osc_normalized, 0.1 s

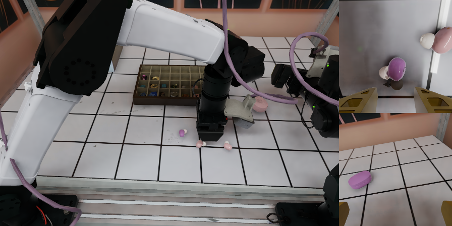R 362 -337 101, 97 -11 -23, -13 -98 -11, 93. L 212 -81 24, 0 -1 -100, -100 1 -1, 31. Camera -151 4 468, 69 3 -72, 3 -100 -1

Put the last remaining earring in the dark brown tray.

[0.000, 0.000, 0.000, 0.000, 0.000, 0.000, -1.00, 0.003, 0.000, 0.001, 0.000, 0.000, 0.000, 0.34]
